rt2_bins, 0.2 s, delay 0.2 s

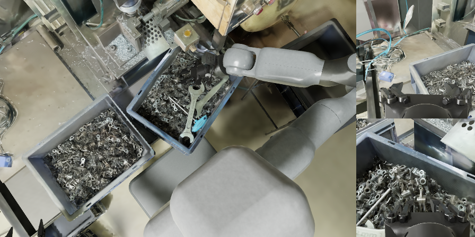R 423 -254 131, 42 44 -79, 74 -67 2, 36. L 301 445 321, 75 -32 -58, -41 -91 -2, 89. Camera 127 -5 1252, 15 -12 -98, -63 -78 0

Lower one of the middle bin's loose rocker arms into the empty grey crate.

0 129 129 126 128 128 129 255 128 128 128 128 128 128 0
